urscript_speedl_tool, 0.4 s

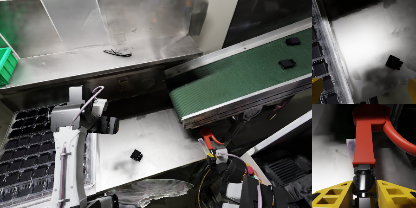R 301 805 327, -13 46 88, 99 -4 16, 24. L -225 540 342, 2 89 45, 100 1 -7, 94. Camera 841, 0 76 65, 100 0 0

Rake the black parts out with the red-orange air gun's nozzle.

speedl(in_tool([0.001, -0.002, 0.001, 0.00, 0.01, -0.01]), a=5) # right
rq_move(255) # right
speedl(in_tool([0.000, 0.000, 0.000, 0.00, 0.00, 0.00]), a=5) # left
rq_move(0) # left
